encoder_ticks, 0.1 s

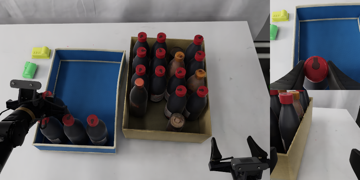R joints 4 2 1 -5 19 4, 180 -294 166, 97 2 -26, 2 -100 2, 100. L joints -4 67 -39 -8 21 8, 320 253 196, 72 -10 -68, -14 -99 0, 31. Camera -3 0 865, 46 -2 -89, -2 -100 1
2092,2067,2055,1988,2268,2098,100,1998,2813,1606,1958,2286,2138,31

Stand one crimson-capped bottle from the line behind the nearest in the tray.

2092,2067,2055,1988,2268,2098,100,1997,2812,1606,1959,2289,2137,54
